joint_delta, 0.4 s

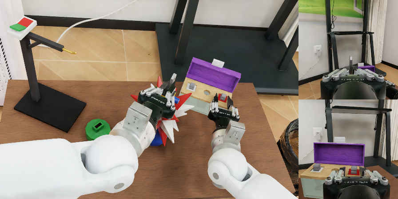R joints -63 68 -3 90 28 2 48, 586 -251 356, 93 -31 -20, -31 -95 0, 37. L joints 10 -38 65 -122 -60 -7 -40, 498 -25 534, 81 -57 -17, -57 -82 1, 7. Camera 3 199 1130, 58 -21 -79, -13 -98 16

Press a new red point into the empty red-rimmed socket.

R504501501494501501497494 L502501502503497503498493
